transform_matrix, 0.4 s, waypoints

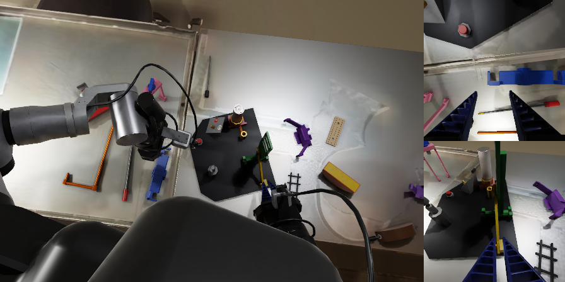R 288 -110 80, 69 49 -53, 57 -82 -2, 13. L 288 213 68, 2 -15 -99, -99 -13 0, 53. Camera 140 -1 973, 23 9 -97, 35 -94 0
right matrix: 0.443 0.566 0.695 0.288 0.289 -0.824 0.487 -0.110 0.848 -0.015 -0.529 0.080; gripper: 0.013
left matrix: 0.133 -0.991 0.023 0.288 -0.979 -0.135 -0.154 0.213 0.156 -0.002 -0.988 0.068; gripper: 0.053

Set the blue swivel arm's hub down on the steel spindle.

right matrix: 0.444 0.567 0.694 0.288 0.288 -0.824 0.488 -0.110 0.848 -0.017 -0.529 0.080
left matrix: 0.127 -0.992 0.021 0.285 -0.982 -0.128 -0.136 0.221 0.138 -0.003 -0.990 0.064
